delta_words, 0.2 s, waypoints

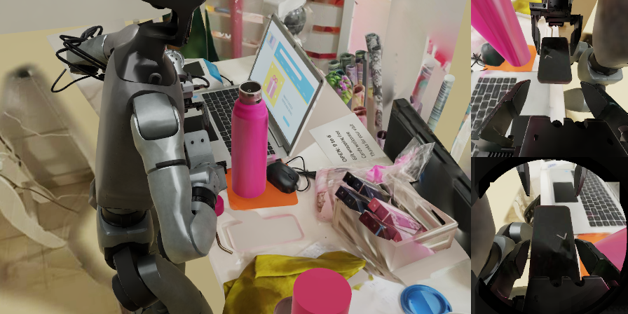R -83 859 974, -22 58 78, 96 1 26, 73. L -109 833 1064, 21 61 -76, -96 -1 -27, 82. Camera 917, 0 64 77, 100 0 0

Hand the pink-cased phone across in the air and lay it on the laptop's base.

R right 1 down 1 near 1 cw 1 close 41 L right 7 down 22 near 38 tipaway 0
